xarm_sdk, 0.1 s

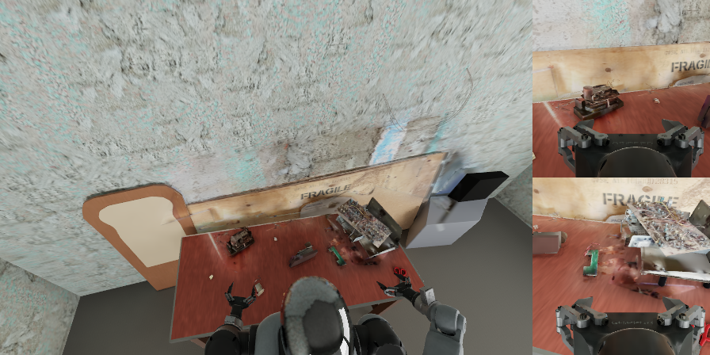R 293 -480 138, 75 27 -60, 34 -94 0, 102. L 295 219 139, 95 -15 -29, -16 -99 0, 102. Camera -94 80 1293, 69 0 -72, -3 -100 -3
right.set_servo_cartesian([293.4, -479.7, 137.9, 179.9, -53.0, 20.1])
right.set_gripper_position(850)
left.set_servo_cartesian([294.8, 219.1, 138.7, 179.7, -73.1, -8.6])
left.set_gripper_position(850)

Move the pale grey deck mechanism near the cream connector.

right.set_servo_cartesian([298.4, -470.3, 144.1, 180.0, -52.0, 22.8])
right.set_gripper_position(583)
